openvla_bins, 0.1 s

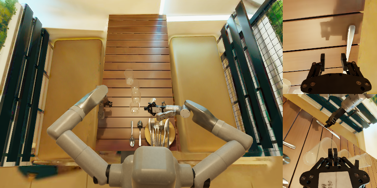R 30 97 1050, -94 -2 33, -9 -95 -31, 2. L -261 90 1214, -2 39 92, -100 -9 2, 34. Camera 1231, 1 -39 -92

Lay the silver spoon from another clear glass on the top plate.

133 138 130 133 129 119 0 118 123 132 128 128 128 126
